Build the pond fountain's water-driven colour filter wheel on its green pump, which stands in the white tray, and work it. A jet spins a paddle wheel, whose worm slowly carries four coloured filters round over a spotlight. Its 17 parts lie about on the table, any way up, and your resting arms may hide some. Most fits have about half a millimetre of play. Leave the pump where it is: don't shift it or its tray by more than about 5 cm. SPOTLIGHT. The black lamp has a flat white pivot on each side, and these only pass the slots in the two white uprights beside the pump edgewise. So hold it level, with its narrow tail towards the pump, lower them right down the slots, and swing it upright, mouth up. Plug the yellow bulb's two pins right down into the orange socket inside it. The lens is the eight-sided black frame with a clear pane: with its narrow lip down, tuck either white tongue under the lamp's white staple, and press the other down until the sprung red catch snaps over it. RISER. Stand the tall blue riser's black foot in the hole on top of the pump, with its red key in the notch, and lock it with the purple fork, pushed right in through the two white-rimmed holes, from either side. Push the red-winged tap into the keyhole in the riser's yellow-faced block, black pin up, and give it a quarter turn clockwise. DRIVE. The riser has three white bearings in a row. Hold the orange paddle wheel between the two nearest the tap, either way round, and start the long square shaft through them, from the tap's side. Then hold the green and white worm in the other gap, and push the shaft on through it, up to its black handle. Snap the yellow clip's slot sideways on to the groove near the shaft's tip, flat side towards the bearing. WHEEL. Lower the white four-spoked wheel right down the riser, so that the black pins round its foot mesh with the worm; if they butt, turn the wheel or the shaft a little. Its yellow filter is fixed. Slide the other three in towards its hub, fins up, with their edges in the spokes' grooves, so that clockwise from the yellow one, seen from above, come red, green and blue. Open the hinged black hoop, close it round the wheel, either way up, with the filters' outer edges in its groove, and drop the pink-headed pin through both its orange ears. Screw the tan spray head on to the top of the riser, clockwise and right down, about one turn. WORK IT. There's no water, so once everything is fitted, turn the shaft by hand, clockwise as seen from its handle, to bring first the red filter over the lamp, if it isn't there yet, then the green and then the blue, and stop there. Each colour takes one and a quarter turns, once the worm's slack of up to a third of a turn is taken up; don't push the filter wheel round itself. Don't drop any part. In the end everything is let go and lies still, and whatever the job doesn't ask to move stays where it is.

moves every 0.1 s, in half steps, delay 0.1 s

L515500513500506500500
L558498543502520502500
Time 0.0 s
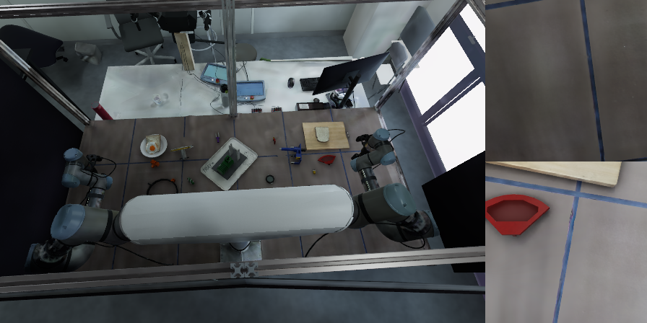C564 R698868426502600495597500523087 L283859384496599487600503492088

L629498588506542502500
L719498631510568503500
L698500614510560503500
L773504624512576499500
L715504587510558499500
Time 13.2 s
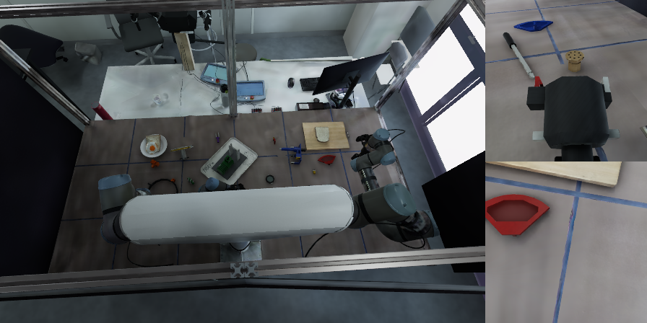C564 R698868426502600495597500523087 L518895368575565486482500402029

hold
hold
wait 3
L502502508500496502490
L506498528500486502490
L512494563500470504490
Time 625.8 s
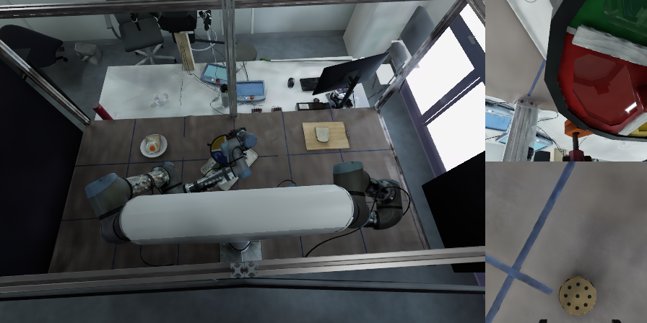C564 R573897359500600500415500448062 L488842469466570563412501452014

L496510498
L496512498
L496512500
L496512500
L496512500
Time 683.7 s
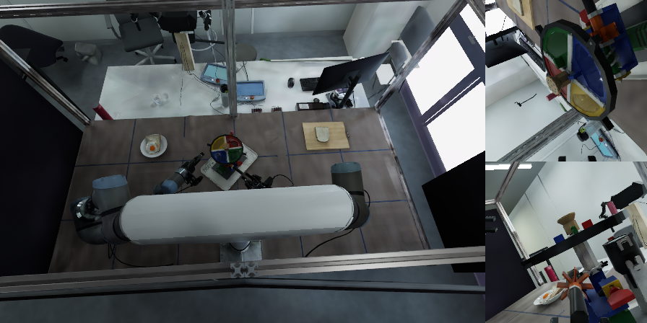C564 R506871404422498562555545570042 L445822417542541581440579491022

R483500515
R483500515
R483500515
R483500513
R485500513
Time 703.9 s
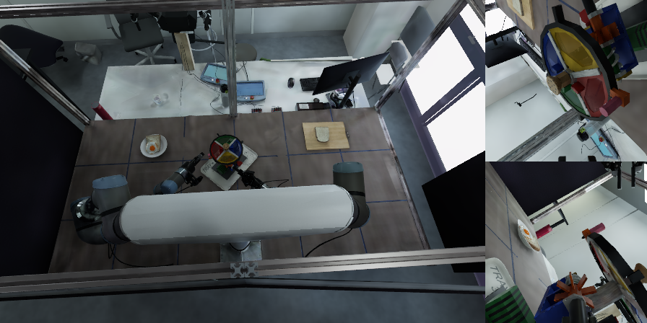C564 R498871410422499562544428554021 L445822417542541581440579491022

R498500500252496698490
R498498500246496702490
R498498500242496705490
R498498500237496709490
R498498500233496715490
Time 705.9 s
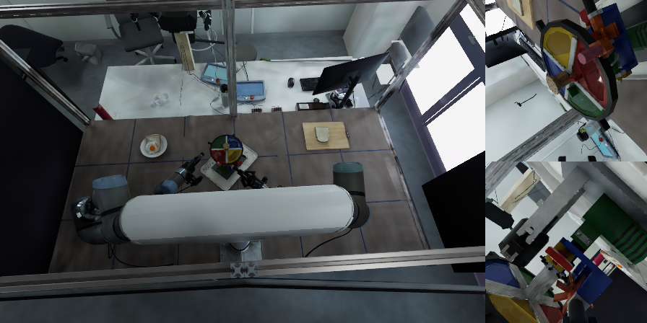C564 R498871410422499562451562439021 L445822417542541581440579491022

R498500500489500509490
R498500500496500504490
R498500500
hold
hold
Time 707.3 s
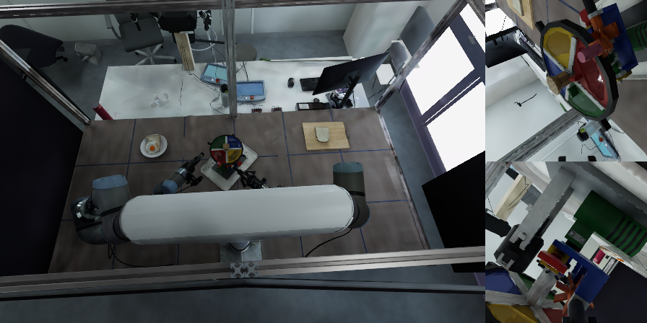C564 R498871410422499562449559437021 L445822417542541581440579491022

R500500500500500500521
R502500500500500500519
hold
hold
hold
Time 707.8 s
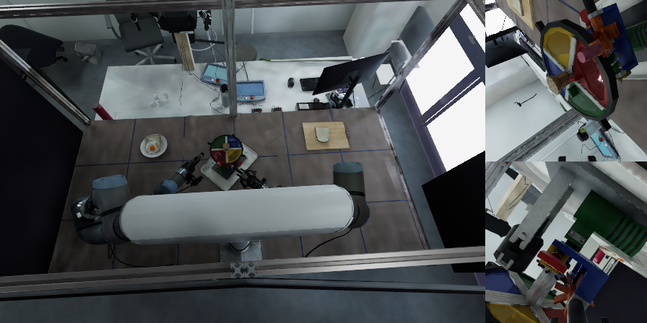C564 R498871410422499562449559437042 L445822417542541581440579491022

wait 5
R508498492
R517500487
R523500481
R527500478
R523500479
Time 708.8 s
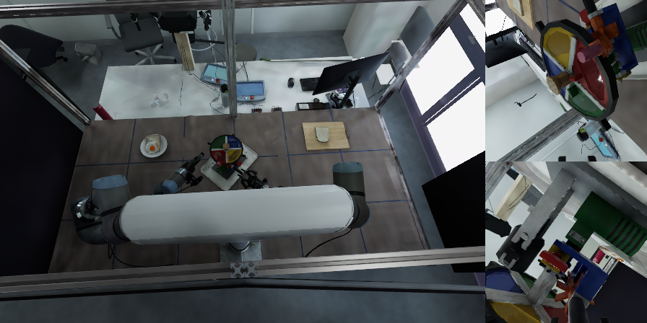C564 R500871409422499562449559437042 L445822417542541581440579491022

R523500479
R521502481
R521502481
R521502483
R519502485
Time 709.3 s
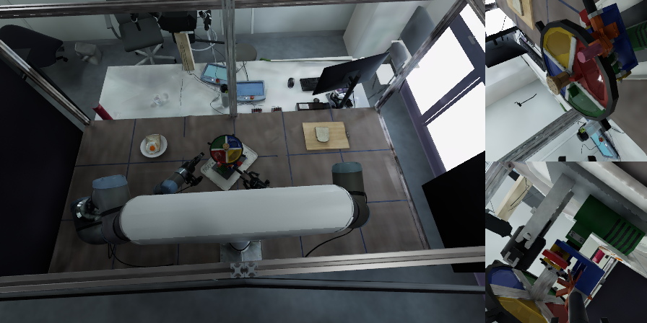C564 R504871406422499562449559437042 L445822417542541581440579491022

R517500485
R515500487
R515500487
R513500489
R513502491
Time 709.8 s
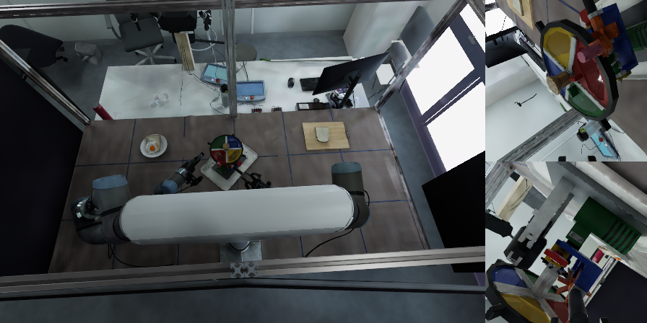C564 R506871404422499562449558437042 L445822417542541581440579491022

R511502491
R508502492
R508500492
R506500492
R506500492
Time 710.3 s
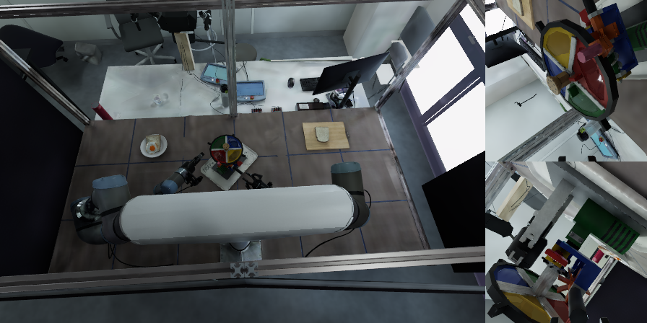C564 R508871403422499562449558437042 L445822417542541581440579491022

R506500492
R506502494
R506502494
R506502494
R506500494
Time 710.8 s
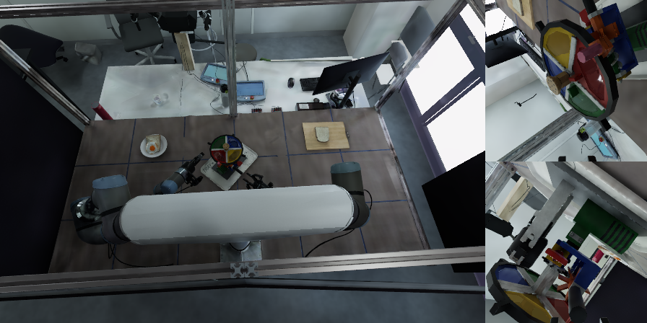C564 R509871402422499562449558437042 L445822417542541581440579491022

R506500494
R506500494
R506500494
R504502494
R502502496
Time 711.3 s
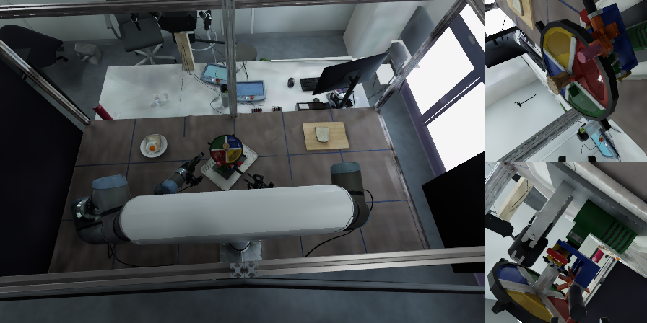C564 R510871401422499562449558437042 L445822417542541581440579491022

hold
hold
hold
hold
hold
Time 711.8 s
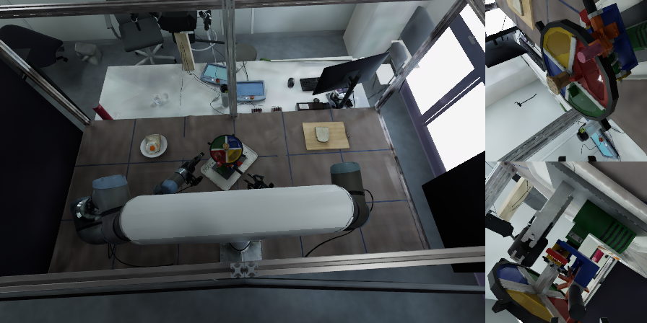C564 R510871401422499562449558437042 L445822417542541581440579491022

hold
hold
hold
hold
hold
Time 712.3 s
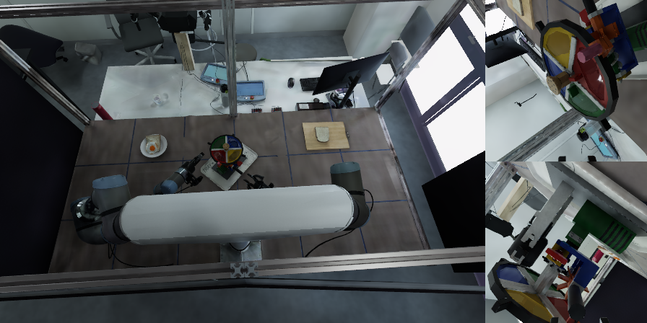C564 R510871401422499562449559437042 L445822417542541581440579491022

hold
hold
hold
hold
hold
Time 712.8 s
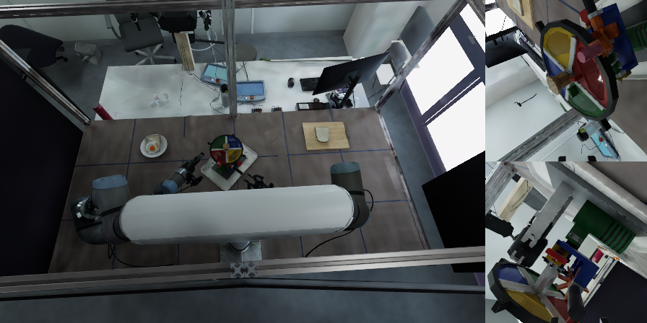C564 R510871401422499562449559437042 L445822417542541581440579491022

done
